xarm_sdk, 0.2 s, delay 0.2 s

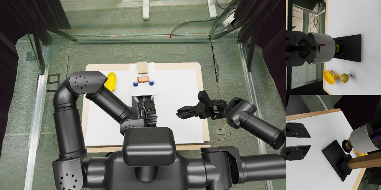R 309 -205 153, 6 74 -67, 85 -39 -34, 20. L 372 -5 280, 71 4 -70, -6 100 0, 13. Camera 3 16 1334, 34 -1 -94, -2 -100 1
right.set_servo_cartesian([308.7, -205.0, 153.5, -152.9, -40.9, 47.0])
right.set_gripper_position(155)
left.set_servo_cartesian([371.8, -4.9, 279.8, -179.8, 45.5, -176.4])
left.set_gripper_position(103)

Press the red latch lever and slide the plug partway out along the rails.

right.set_servo_cartesian([308.7, -204.9, 153.6, -152.8, -41.0, 46.9])
right.set_gripper_position(158)
left.set_servo_cartesian([368.5, -4.1, 279.6, -180.5, 45.3, -176.9])
left.set_gripper_position(215)
